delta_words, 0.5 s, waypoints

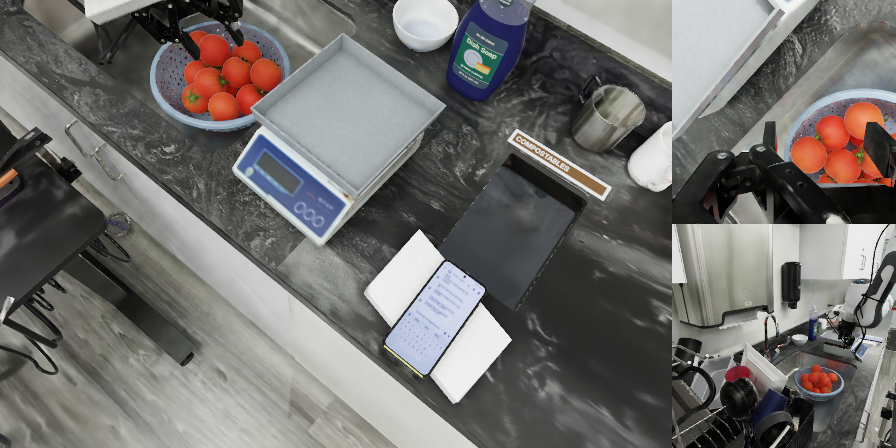R -140 536 521, 39 92 -4, -92 38 -7, 66. Camera 672, 5 91 41, 100 -6 0

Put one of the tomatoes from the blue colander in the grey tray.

R left 67 down 34 away 141 tipaway 1 ccw 9 tipleft 12 close 1
